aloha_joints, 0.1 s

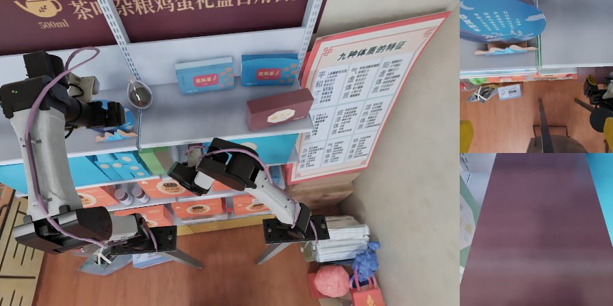R joints 61 135 61 18 45 42, 313 83 185, 81 2 -59, 6 -100 5, 56. L joints 13 77 97 -84 6 10, 274 298 556, 44 0 -90, 4 -100 2, 94. Camera -141 -37 1093, 47 -2 -88, -7 -100 -2
[0.229, 1.352, 1.692, -1.460, 0.099, 0.169, 1.00, 1.072, 2.355, 1.072, 0.317, 0.780, 0.741, 0.60]

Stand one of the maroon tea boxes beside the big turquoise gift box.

[0.229, 1.352, 1.692, -1.460, 0.099, 0.169, 1.00, 1.053, 2.389, 1.095, 0.389, 0.762, 0.727, 0.15]
